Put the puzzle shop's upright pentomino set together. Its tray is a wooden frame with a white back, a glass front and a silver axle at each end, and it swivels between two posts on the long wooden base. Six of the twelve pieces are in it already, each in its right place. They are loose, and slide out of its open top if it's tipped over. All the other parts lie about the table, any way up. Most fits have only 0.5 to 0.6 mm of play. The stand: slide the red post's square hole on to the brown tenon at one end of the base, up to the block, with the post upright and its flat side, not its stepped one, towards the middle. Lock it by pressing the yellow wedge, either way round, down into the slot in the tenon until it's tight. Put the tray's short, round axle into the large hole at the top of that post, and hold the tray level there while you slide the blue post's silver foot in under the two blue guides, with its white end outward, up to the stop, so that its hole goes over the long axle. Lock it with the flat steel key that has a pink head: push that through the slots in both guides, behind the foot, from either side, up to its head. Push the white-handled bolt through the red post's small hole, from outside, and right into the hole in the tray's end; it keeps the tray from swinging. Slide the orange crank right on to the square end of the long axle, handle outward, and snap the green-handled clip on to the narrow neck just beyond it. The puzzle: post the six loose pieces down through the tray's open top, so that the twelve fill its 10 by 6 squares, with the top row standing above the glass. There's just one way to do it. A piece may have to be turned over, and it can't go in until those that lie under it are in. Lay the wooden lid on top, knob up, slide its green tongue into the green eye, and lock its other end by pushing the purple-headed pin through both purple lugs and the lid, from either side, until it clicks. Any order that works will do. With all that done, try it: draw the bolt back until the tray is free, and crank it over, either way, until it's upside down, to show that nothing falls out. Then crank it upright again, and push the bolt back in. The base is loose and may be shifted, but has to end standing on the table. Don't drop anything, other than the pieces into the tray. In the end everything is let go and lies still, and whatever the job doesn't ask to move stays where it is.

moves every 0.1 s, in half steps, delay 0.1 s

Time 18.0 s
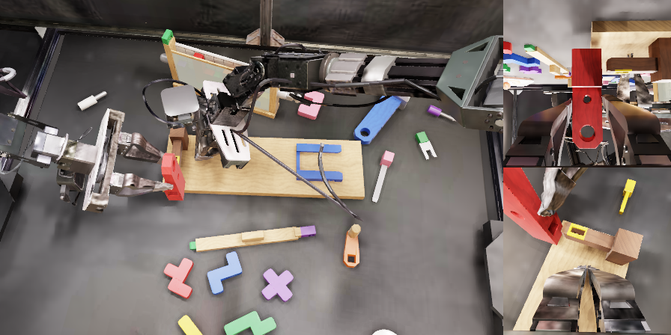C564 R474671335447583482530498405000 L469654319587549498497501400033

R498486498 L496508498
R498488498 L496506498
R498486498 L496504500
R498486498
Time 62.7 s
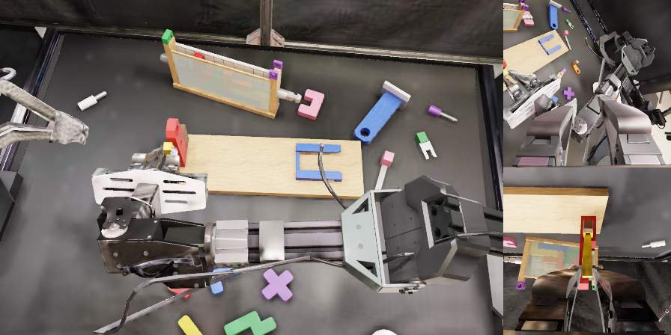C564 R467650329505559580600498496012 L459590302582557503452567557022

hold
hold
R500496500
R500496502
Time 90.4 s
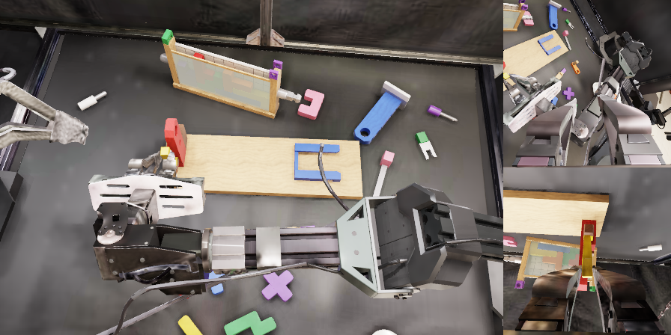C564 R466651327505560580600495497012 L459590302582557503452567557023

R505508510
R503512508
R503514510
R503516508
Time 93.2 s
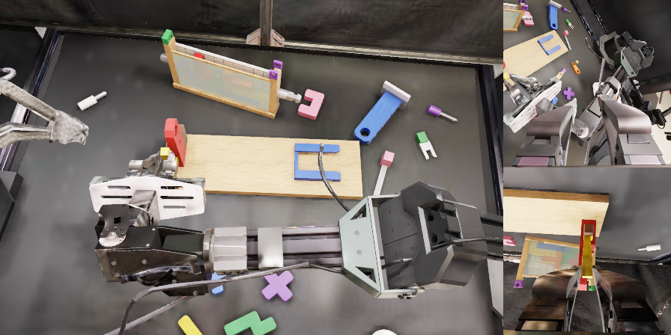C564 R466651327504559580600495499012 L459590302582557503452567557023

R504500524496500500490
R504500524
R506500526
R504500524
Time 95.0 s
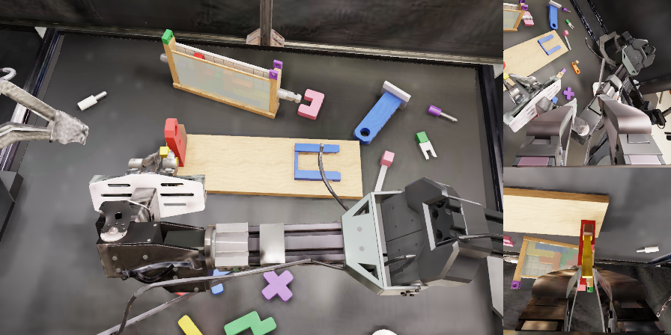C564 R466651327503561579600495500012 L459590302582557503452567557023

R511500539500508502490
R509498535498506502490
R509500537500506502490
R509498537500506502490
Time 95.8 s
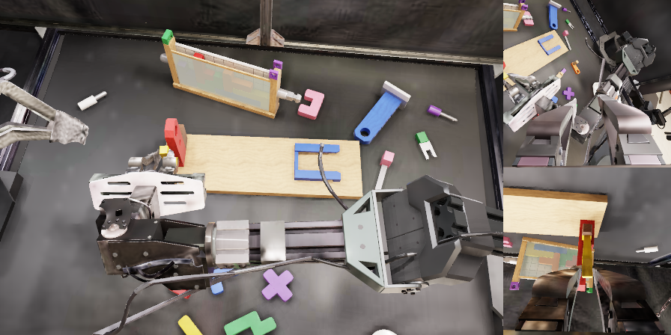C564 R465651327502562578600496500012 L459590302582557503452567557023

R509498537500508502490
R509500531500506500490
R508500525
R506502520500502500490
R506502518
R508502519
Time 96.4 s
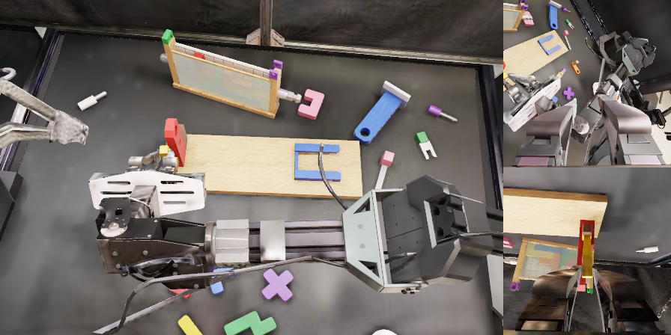C564 R465651327502562578600496500012 L459590302582557503452567557023

R508502519
R508502519
R508500519
R508500519
R508500519
R508502519
R506502520
R508506519500504498490
R508508521498506498490
R508510521498506498490
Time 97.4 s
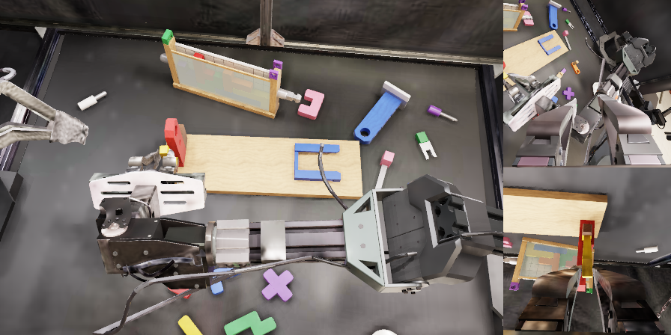C564 R465651327502562578600495501012 L459590302582557503452567557023

R508514521
R508518519
R508520521
R508520523
R508520521
R508520521
R508518521
R508518523
R508518523
R508520523
R508518521
R508518521
R506518522
R508520523
R508518521
R508520523
R508518521
R508518523
R508518523
R508518521
R508522521
R508518521
R508518521
R508518521
R503512512500502500490
R500504502
R503498508
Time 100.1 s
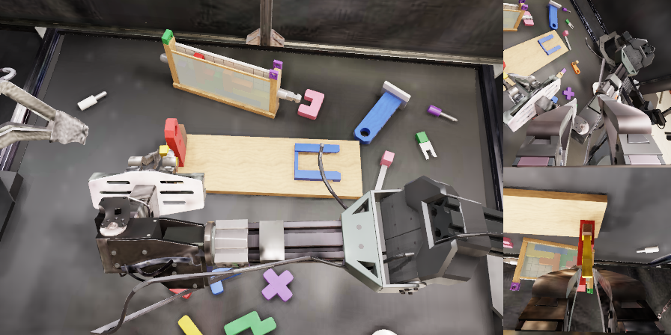C564 R465651327503562578600495500012 L459590302582557503452567557023

R507494513496504498490
R508498517
R508498519496506500490
R508500521
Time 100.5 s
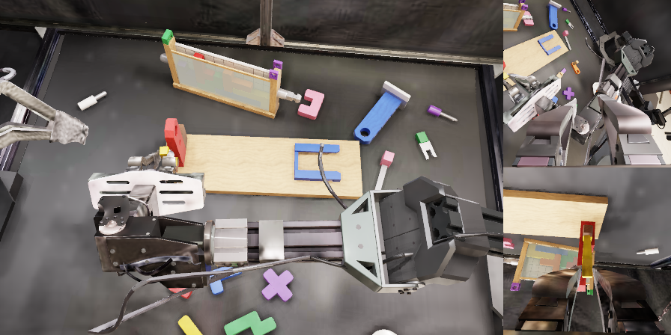C564 R466651327504564577600495500012 L459590302582557503452567557023

R508498519
R508500519
R508498521
R508498521
R508500521
R508500521
R508500521
R508500519
R508500521
R508498527
R513500531502508500490
R513500537502508500490
R515498537502508500490
R513498533502508500490
R513496533502508500490
R513498535502508500490
R513498535502508500490
R513498535502508500490
R511498533502508500490
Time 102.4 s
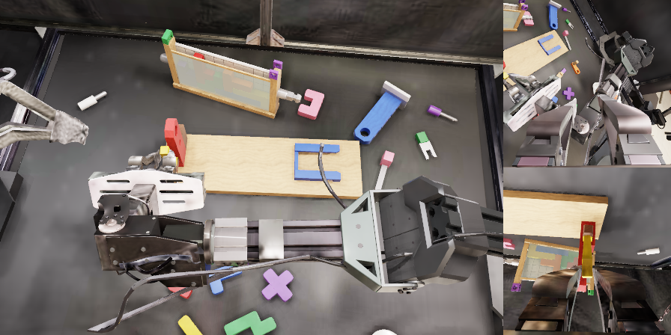C564 R466651328505564577600495499012 L459590302582557503452567557023

R508498527
R504498520
R503498514
R503498512
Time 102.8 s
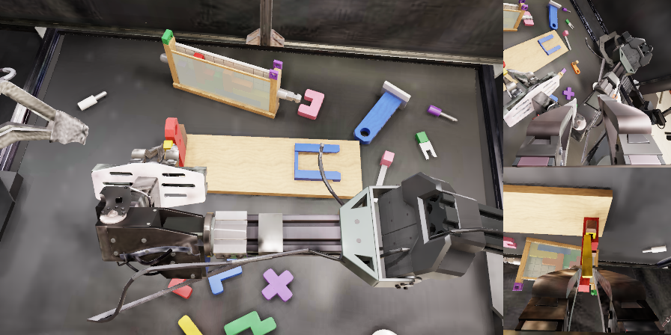C564 R467651330506564577600495497012 L459590302582557503452567557023

R503500512
R503500512
R503498510
R503498510
R503500510
R503498512
R503500510
R505498512
R503498512
R503500510
R500500504500500500490
R498504498
R497502494498498500490
R497504494
R497502494
R497502494
R498502496
R497502494
R497504494
R497504494
R497502494
R497502494
R497506494
R497508494
R497512494
R500514496
R498518496
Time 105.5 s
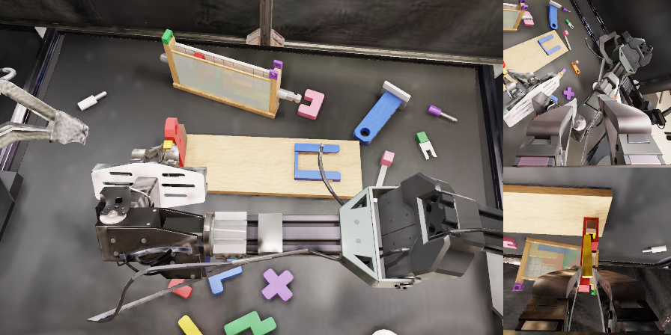C564 R467651330506563577600495496012 L459590302582557503452567557023

R500522496
R498520496
R500520496
R497520494
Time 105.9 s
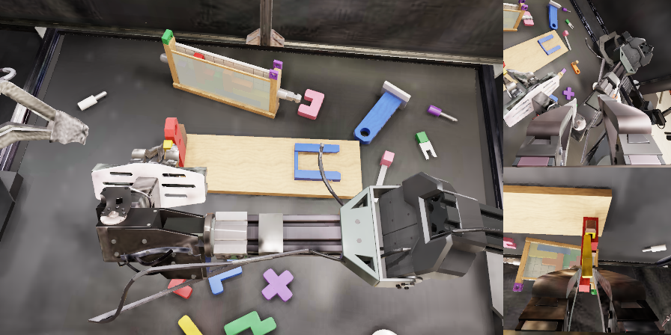C564 R467651330506563577600496496012 L459590302582557503452567557023

R500518496
R500520496
R500520496
R500520496
R500520496
R498520496
R500520496
R500520496
R499520494
R500520496
R497520494
R500520496
R502524500496498496490
R500522500
R500520500
R500522500
R500522500
R500520500
R500522500
R500522500
R500524498
R500522500
R513498491492500497490 L502506496510500505505
R527470482488502499490 L503512494521500510505
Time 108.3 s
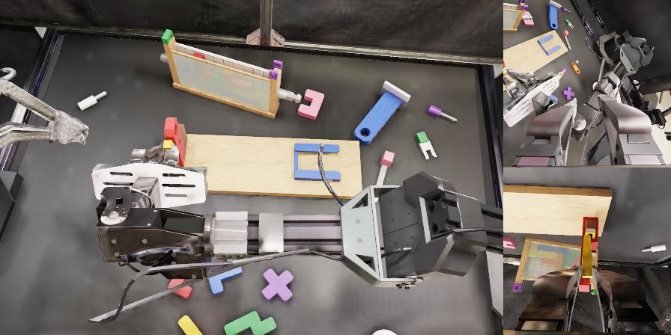C564 R467651330505563577600496497012 L459590302582557504451566557023

R536448473486504499490 L509514487527502512500
R526452476490504501490 L507504491519502506500
R528430471489502507490 L509504493519502506500
R539422466485502509490 L510506495521502506500
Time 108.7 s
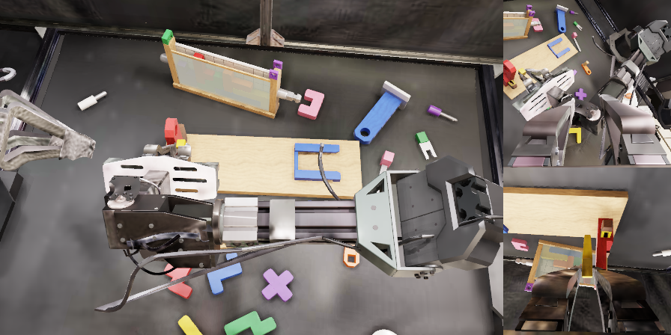C564 R473648328511570571599492493012 L460593302578562512447554566027

R549412464483504510490 L511508491527502510500
R536426471487502509490 L507504491521502506500
R539436466481506510490 L511508489525500508500
R551436461471510511490 L513512487531502511500
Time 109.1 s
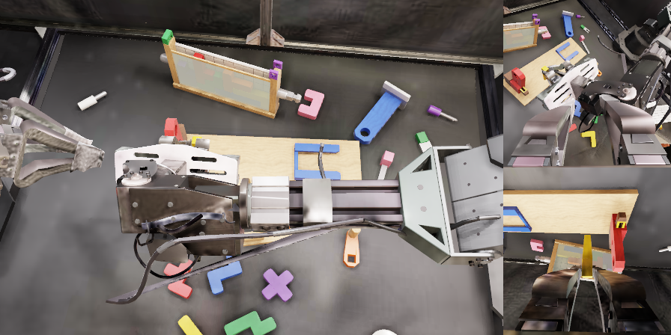C564 R480640325511576564599494491012 L461596300574564519446542573027

R541442466475508510490 L511510487527502510500
R537448467471508513490 L513510487531502509500
R539458460465510511490 L515514487535502511500
R540462456459514512490 L517520482541502514500
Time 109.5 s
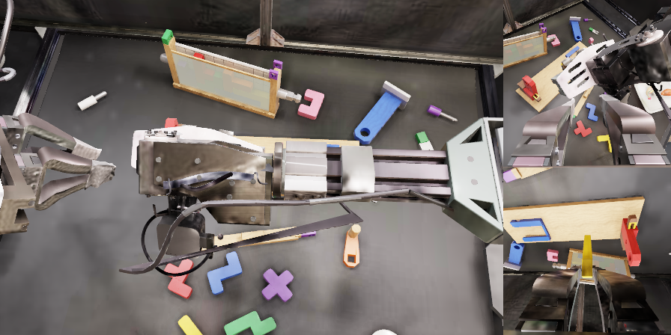C564 R488634321511586549599496484012 L463599299569565530444523579027

R536464457457514512490 L518520480543502514500
R534470457457514512490 L517520482543502514500
R532472457457514514490 L517520482543502514500
R530478455457514512490 L517518482544502516500
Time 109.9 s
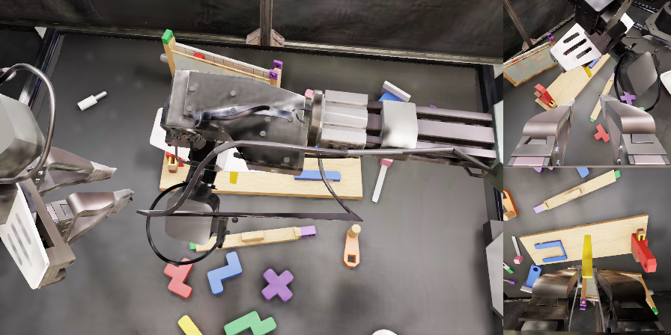C564 R495630316510597521596496473012 L466606295562562548445492583027

R526480454457514512490 L519516482546502516500
R524482454455514512490 L519516482545504514500
R522482454455514512490 L518518480543504514500
R520484454455514514490 L516518481543502514500
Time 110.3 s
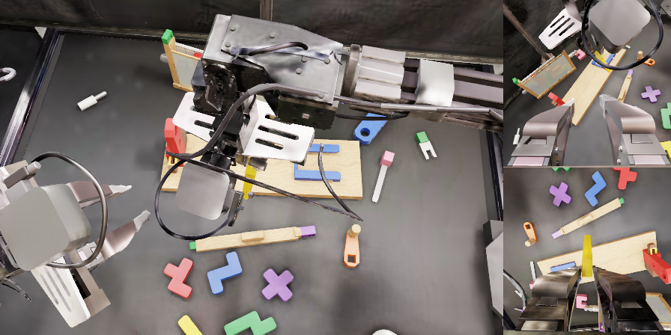C564 R500630311506600494593492465012 L469611292556554562450463578027

R518484456455516514490 L516516479543502514500
R514484457455514512490 L516514481543502512500
R510484457455514512490 L516514481543502512500
R504486457455512512490 L514514481543502512500
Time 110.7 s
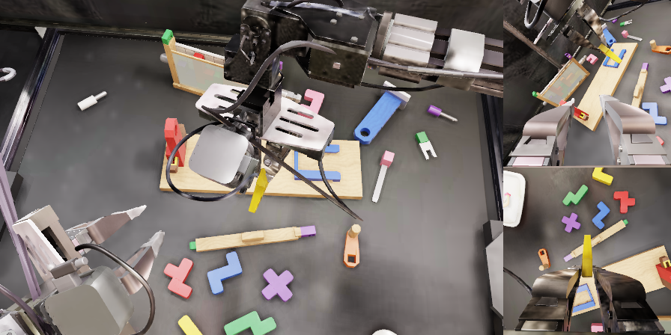C564 R503629307499596471590488457012 L472616289553543573456440567027

R498484458455514514490 L514512479543502512500
R487484463455514512490 L514512479543504512500
R473482466455514514490 L516512479543504512500
R448486474455512512490 L514510479541502510500
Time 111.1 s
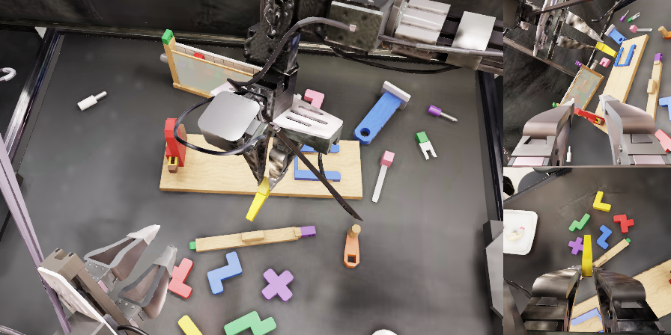C564 R503628304489585448585482451012 L475621286550528582466419548027

R430494480459510510490 L510506481535502509500
R433492486468506507490 L507500483526502504500
R456490484480502506490 L507500483529502506500
R478490482490498505490 L508502481535502509500
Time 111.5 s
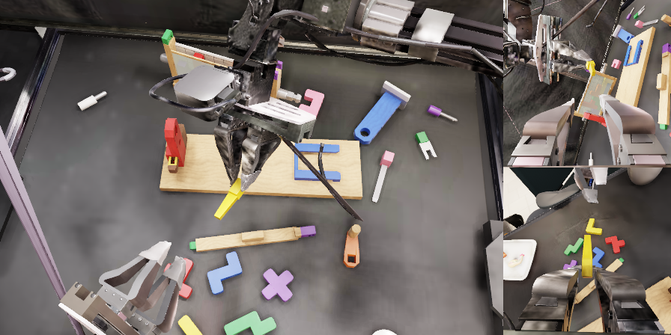C564 R494628303481572433583475450012 L477625283550513586475408529027

R488488483 L514496497527502506500
R490490483 L515490511516502499500
R492490483 L516484519508500495500
R492488483 L512486525506498497500
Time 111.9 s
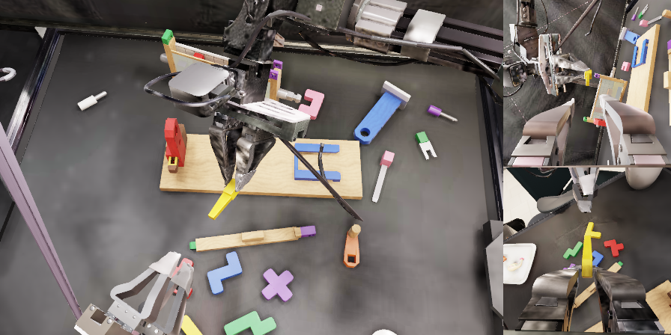C564 R493628303480570432583474450012 L480626282552503585481403515027

R495492484 L510488525
R495494486 L508490523502498496500
R497496490 L508490521504500498500
R497498494 L506490524
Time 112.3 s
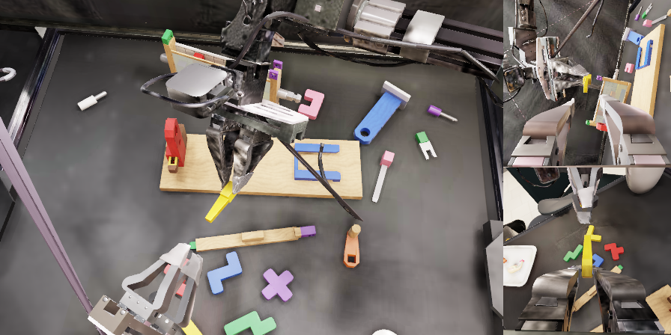C564 R492627302480569431583475451012 L482626284552501585481403512027

L504488520
L499490516
L497490512
L497490510
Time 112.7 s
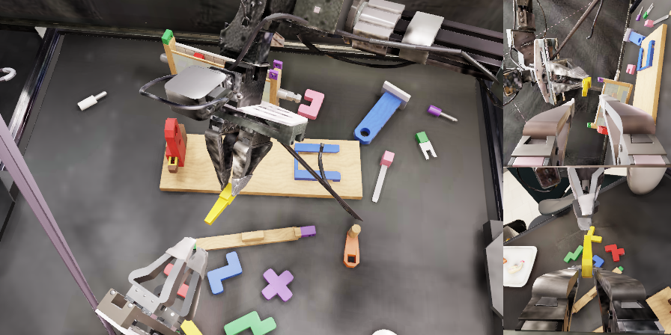C564 R492627301480569431583475451012 L483626286552500585482402511027

L497488510
L497488510
L496488504
L498488502
